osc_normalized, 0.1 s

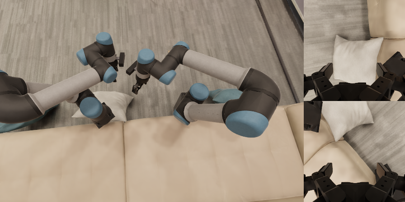R 82 22 628, -12 17 -98, 70 -68 -21, 85. L 209 173 586, -24 3 -97, -96 16 24, 85. Camera -294 10 1534, 30 -5 -95, -15 -99 0

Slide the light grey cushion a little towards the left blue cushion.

[0.004, 0.005, -0.026, 0.009, 0.003, 0.007, -1.00, 0.006, 0.028, -0.027, -0.003, 0.015, -0.004, -1.00]
